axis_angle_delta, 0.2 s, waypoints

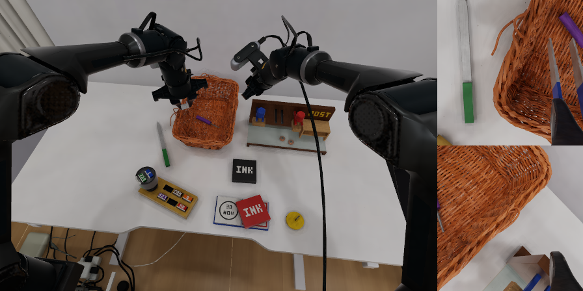R 544 -88 207, 57 22 -80, 69 -65 31, 24. L 466 115 184, 22 3 -97, 38 -92 6, 21. Camera -1 -35 681, 55 6 -83, 10 -99 0

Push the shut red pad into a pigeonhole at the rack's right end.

right position: -0.9 -0.2 -0.4; rotation: -0.34 0.89 0.30 1.8; gripper: 2.5
left position: 1.3 -1.1 -5.4; rotation: 0.58 -0.54 -0.61 7.7; gripper: 1.9
